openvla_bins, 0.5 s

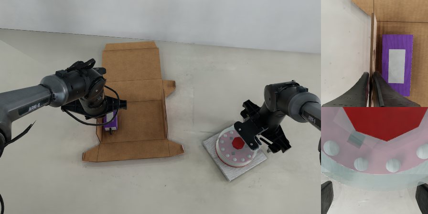R 285 82 756, 11 48 87, -48 -74 47, 91. L -178 20 746, -11 34 93, 99 -3 13, 3. Camera 713, 0 -51 -86

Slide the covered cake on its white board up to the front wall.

109 135 126 128 124 123 237 129 129 128 128 130 129 52
